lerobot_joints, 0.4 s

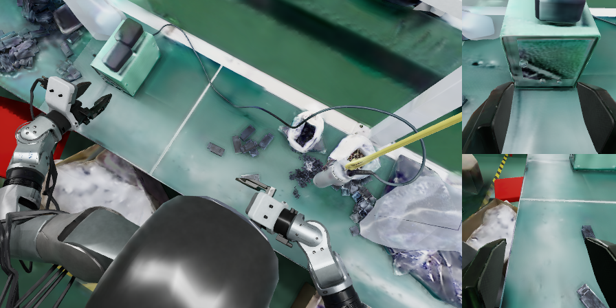R joints -27 -44 44 -23 23 9 43, 154 35 101, -7 94 -34, 100 7 0, 62. L joints 26 55 25 21 -58 -7 -36, 189 424 73, 90 3 -43, 4 -100 0, 53. Camera 110 13 728, 18 11 -98, 54 -84 0
{"right_j1.pos": -26.7, "right_j2.pos": -43.7, "right_j3.pos": 43.6, "right_j4.pos": -23.4, "right_j5.pos": 23.2, "right_j6.pos": 8.7, "right_j7.pos": 42.9, "right_grip.pos": 75, "left_j1.pos": 26.4, "left_j2.pos": 55.1, "left_j3.pos": 24.7, "left_j4.pos": 21.2, "left_j5.pos": -57.5, "left_j6.pos": -7.4, "left_j7.pos": -36.5, "left_grip.pos": 64}

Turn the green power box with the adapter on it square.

{"right_j1.pos": -26.7, "right_j2.pos": -43.7, "right_j3.pos": 43.6, "right_j4.pos": -23.4, "right_j5.pos": 23.2, "right_j6.pos": 8.7, "right_j7.pos": 42.9, "right_grip.pos": 76, "left_j1.pos": 33.9, "left_j2.pos": 56.5, "left_j3.pos": 30.2, "left_j4.pos": 14.7, "left_j5.pos": -61.2, "left_j6.pos": -5.2, "left_j7.pos": -36.2, "left_grip.pos": 66}
